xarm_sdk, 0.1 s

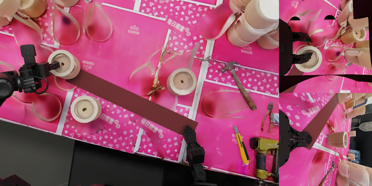R 285 -319 21, 74 26 -62, 34 -94 1, 0. L 476 366 123, 30 8 -95, 26 -97 0, 49. Camera 364 -69 1352, 4 1 -100, 17 -99 0
right.set_servo_cartesian([285.0, -318.8, 20.9, 179.0, -51.5, 20.7])
right.set_gripper_position(0)
left.set_servo_cartesian([475.6, 366.5, 122.9, 180.0, -17.8, 14.8])
left.set_gripper_position(384)

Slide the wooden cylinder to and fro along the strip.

right.set_servo_cartesian([280.9, -319.5, 14.9, 179.4, -50.7, 20.3])
left.set_servo_cartesian([476.3, 365.8, 123.3, 179.9, -18.3, 14.9])
left.set_gripper_position(54)
